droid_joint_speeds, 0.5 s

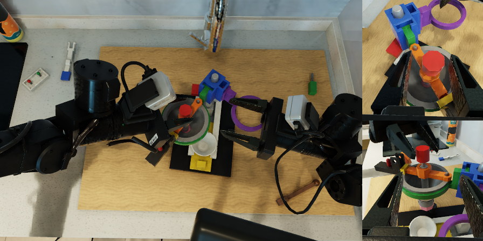R joints 29 113 -75 -44 61 -19, 403 23 216, 2 100 2, 100 -2 -4, 60. L joints -26 84 -54 -19 -20 26, 394 114 217, 55 -71 -44, -80 -60 -3, 37. Camera 194 62 706, 34 10 -93, 27 -96 0

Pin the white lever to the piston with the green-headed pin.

[-0.13, -0.06, 0.03, 0.00, -0.27, 0.13, 0.40, 0.12, -0.21, 0.10, 0.11, -0.11, 0.01, 0.58]
